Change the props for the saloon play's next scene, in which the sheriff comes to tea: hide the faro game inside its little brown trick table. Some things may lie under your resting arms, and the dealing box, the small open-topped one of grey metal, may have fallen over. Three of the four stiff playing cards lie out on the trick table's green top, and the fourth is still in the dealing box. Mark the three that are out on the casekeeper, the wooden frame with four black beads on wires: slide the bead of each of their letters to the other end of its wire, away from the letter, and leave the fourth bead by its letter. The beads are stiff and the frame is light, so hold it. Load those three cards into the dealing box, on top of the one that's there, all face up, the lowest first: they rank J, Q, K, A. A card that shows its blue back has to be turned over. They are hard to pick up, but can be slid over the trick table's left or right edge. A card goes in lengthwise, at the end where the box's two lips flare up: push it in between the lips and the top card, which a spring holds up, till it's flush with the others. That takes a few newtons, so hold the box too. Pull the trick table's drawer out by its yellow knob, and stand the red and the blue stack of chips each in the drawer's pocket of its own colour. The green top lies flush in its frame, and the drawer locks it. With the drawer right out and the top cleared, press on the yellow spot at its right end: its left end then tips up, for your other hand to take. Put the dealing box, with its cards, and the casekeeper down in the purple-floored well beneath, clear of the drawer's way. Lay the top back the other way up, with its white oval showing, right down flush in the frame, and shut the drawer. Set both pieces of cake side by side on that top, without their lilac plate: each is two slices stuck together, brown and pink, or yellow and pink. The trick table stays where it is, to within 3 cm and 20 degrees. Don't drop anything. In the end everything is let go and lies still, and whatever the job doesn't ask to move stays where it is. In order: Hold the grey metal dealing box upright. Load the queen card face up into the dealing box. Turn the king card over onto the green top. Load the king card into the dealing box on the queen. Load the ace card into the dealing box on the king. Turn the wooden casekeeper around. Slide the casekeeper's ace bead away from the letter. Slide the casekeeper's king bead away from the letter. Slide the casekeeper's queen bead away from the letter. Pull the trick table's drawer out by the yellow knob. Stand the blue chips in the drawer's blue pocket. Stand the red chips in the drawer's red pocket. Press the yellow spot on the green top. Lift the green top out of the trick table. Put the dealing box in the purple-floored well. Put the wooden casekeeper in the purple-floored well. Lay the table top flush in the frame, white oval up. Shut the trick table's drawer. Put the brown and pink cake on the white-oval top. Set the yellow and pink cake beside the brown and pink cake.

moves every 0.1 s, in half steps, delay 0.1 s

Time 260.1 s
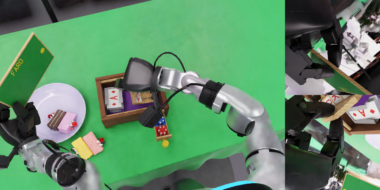C567 R500661324480591535402480496007e560623291 L429635301532427560588499452005e473631257

R503546497
R503542497
R505538497
R505534497
R506526495
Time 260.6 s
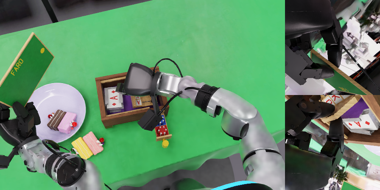C567 R500668324480591536402480496007e558625290 L429635301532427560588499452005e473631257

R504524495
R504526495
R506528495
R504530495
R504524493
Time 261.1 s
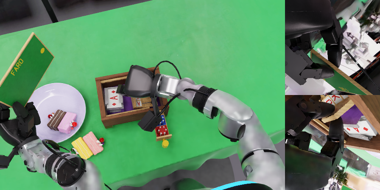C567 R500671324480591536402480496007e556626289 L429635301532427560588499452005e473631257

R504518495
R504514493
R506512495
R502510492
R502512492499498498525
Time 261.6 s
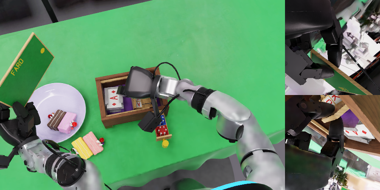C567 R500673324480591535402480496007e555627289 L429635301532427560588499452005e473631257

R502508494499498498525
R501506496499498498517
R502506499499500498512
R502502501500500500509
R500500500500500500507
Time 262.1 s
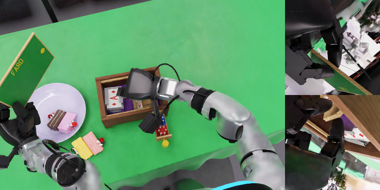C567 R500674323481592535402481496019e555627289 L429635301532427560588499452005e473631257

R500500500500500500506
R500500500500500500506
R500500500500500500506
R500500500500500500506
R500500500500500500505
R500500500500500500505
R500500500500500500505
R501478498500500500505
R501456498500500500505
R495460496499500502505
R490474497499500504505
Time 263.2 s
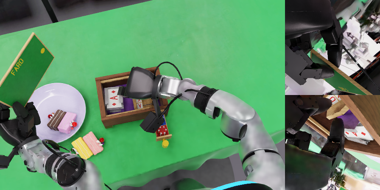C567 R501671323482592535402483495020e558626289 L429635301532427560588499452005e473631257

R493482504502508513507
R492482506505516525507
R492480506507522531509
R491480508509524532508
R493478510511526533509
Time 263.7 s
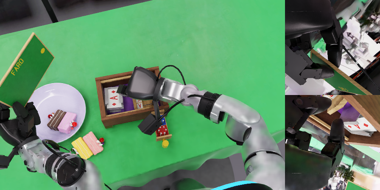C567 R500669322475589538404472504023e561629288 L429635301532427560588499452005e473631257

R495478511513526533508
R495478511513524533509
R491476510513524533508
R493480508508516523507
R496484505505508512507
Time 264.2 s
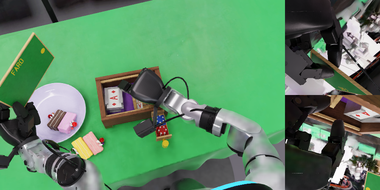C567 R499668323465580549415451518027e563635283 L429635301532427560588499452005e473631257

R499488504503502505506
R498492501503500503506
R498494501501500502505
R499494502501500502505
R500496500502500501505
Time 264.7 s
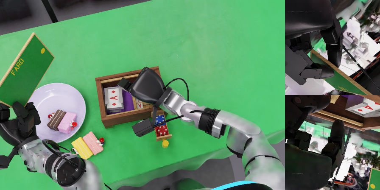C567 R499667324463578551417448519028e563635282 L429635301532427560588499452005e473631257

R498498499502500501505
R500498500500500500505
R500500500500500500505
R500500500500500500505
R500500500500500500505
R499512498500500500505
R499522498500500500505
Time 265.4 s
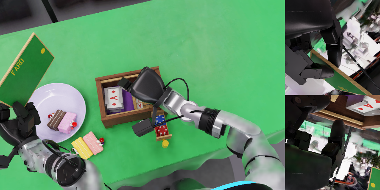C567 R499666324463577552417447519028e563636282 L429635301532427560588499452005e473631257

R500534500501500498505
R502542501501498498505
R502532499501498498505
R502518499499500498505
R493508496499500498505
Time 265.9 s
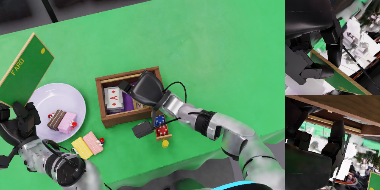C567 R499671324462577552418447519028e560637281 L429635301532427560588499452005e473631257

R483506493501498498505
R479508494501500496505
R475504494501498496505
R475502494501500496505
R476504495501500496505
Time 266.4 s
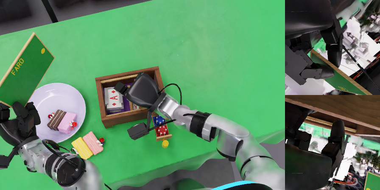C567 R495672323462577552418447519028e557637281 L429635301532427560588499452005e473631257

R476504495501500496505
R478504498501498496505
R478504496501498496505
R476504495501498498505
R481502494501498498505
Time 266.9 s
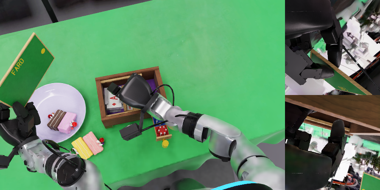C567 R491672323464577552417447520029e552637281 L429635301532427560588499452005e473631257

R486502492501496498505
R489500488
R489500488
R498500491
R509500492
R505478489499494502500
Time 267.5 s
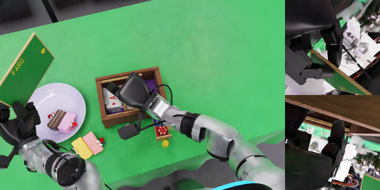C567 R490672323464577553417448520030e552637281 L429635301532427560588499452005e473631257

R504460493
R503448497
R501444498
R500460500
R498476501
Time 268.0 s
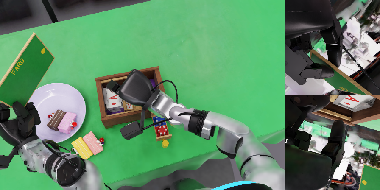C567 R491665322463578551417448519030e557636283 L429635301532427560588499452005e473631257

R499490504
R502494507
R502494507
R502494507
R503496505
R501498502
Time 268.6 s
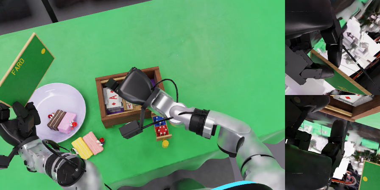C567 R491663322462577551417447519030e558635283 L429635301532427560588499452005e473631257

hold
hold
hold
R516474501496502499505
R532448503490504499505
R523454499491502503505
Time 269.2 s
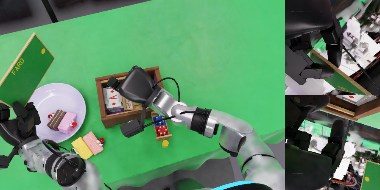C567 R493661323464578551416449520030e560634283 L429635301532427560588499452005e473631257

R519452493486500504506
R528444498484502504506
R539430497482504503505
R523450494488502505505
R524448497488502505506
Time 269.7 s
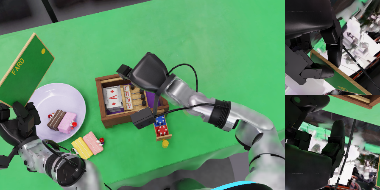C567 R500649323465582546417450527030e568630285 L429635301532427560588499452005e473631257

R533442502486504504506
R543428502484506504506
R526448497488502505506
R527448500486502504506
R535442502484504504506
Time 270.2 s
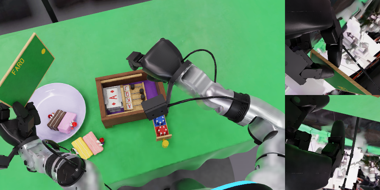C567 R507637323465585539419452533031e574625286 L429635301532427560588499452005e473631257

R543430502484506504506
R527450500489504503506
R522446502486504504507 L515496505504504501500
R524436505480506503507 L533492510508508502500
R529422507478510504506 L543486511511510503500
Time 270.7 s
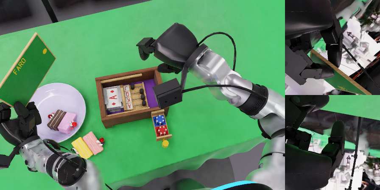C567 R513624323466588532420454540033e577619287 L431635301533426559587500451005e474631258

R521450506482508503506 L527488506508506502500
R503452509478510504506 L536486506510510501500
R488442511474512505506 L555482512514516502500
R482428511469514505506 L568480516518518503500
R476438512466514502507 L567478514520518504500
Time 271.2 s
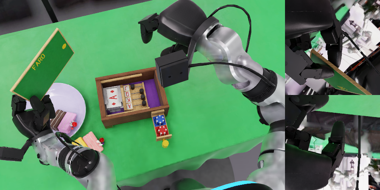C567 R513608323465591522423458549034e573610291 L441633304540423549581505442005e481630261

R465446512466514502506 L569478514520518504500
R458452515464516502506 L570476517519518506500
R466462515468516501506 L570476517517518505500
R475470515473514500506 L564478515517516505500
R481480515477510499506 L555482512515514505500
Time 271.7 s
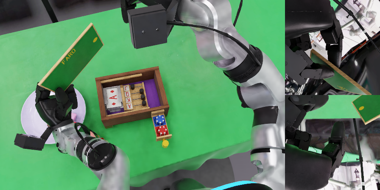C567 R504594324463593506428468562036e560599295 L457628308548418532572515432005e489628264

R485484514481510501505 L545484511513510504500
R493492510487508500505 L533488508510508503500
R500500508494504500505 L529488509508508502500
R503504505496502499505 L527488508508508500500
R501504502498502499505 L527488508508508500500
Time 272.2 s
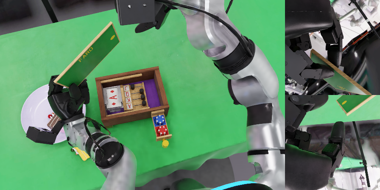C567 R501590325463593499431473568036e555594295 L464627310551418524567521429005e492628265

R501504504498502499505 L525490507508508502500
R501502504498502499505 L523490507506506502500
R501502502499500498505 L523490507506506502500
R501502502498500499505 L522490504506506502500
R500500500500500500505 L518492503506506502500
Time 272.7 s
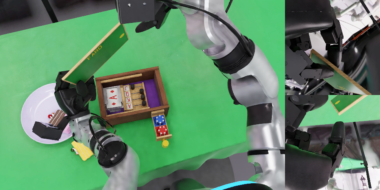C567 R501591326463593498432474568037e555594295 L469625311553417520564524427005e493627265

R500500500500500500505 L513492504504504501500
R500500500500500500505 L510494503
R500500500500500500505 L508494502e506506495
R500500500500500500505 L508494502
R500500500500500500505 L505496504
